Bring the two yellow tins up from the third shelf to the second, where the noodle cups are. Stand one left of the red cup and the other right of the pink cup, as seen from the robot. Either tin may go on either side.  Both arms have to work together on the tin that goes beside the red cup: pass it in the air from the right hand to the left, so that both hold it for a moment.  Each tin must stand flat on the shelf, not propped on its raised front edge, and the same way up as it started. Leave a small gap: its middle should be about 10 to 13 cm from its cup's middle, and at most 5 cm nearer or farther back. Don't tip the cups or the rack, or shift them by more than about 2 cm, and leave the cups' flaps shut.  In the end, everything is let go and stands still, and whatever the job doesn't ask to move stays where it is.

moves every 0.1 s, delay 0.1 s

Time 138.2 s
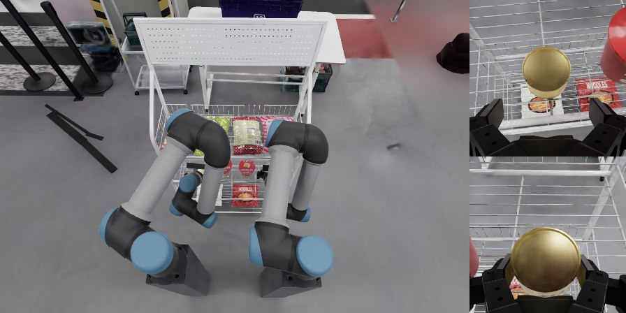C559 R544814418501569572600500499059 L451810409506582557600500490085

R499505507
R499506504
R499507502
R498508500
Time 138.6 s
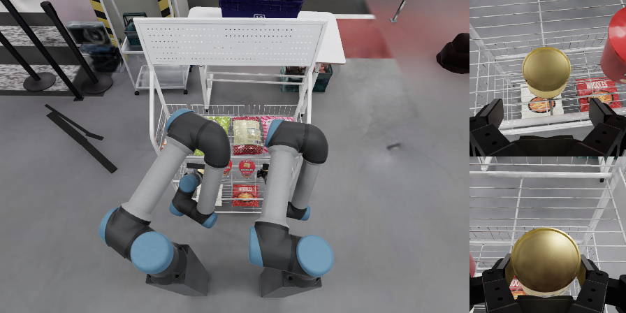C559 R545815420501569572600500499059 L451810409506582557600500490085

R498508499
R498508499
R498508499
R498507498
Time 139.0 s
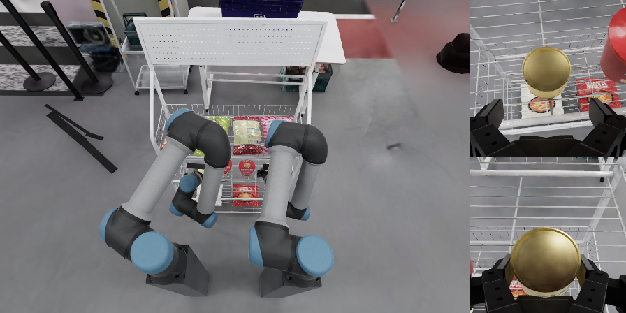C559 R545816421501569573600500499059 L451810409506582557600500490085

R498507498
R498507498
R498507498
R498507498
